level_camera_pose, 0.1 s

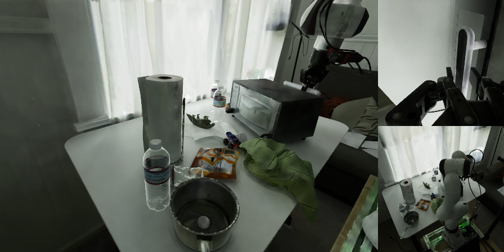R 537 211 813, -4 99 13, -95 0 -31, 30. Camera 419, 1 45 89, 100 -3 0
R634553453496599513405500469030

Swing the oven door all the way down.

R640553455486598513405491469031
